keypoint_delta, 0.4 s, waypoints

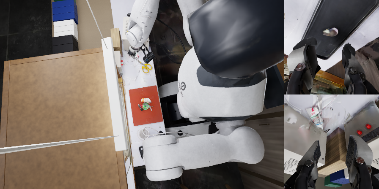R -50 905 499, -10 99 9, -70 0 -71, 42. L 66 1031 -108, -1 100 0, 77 0 -64, 36. Camera 1094, 0 97 24, 100 0 0

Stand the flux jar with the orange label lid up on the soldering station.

R557562353448496506490495488 L500500500497500503503500497
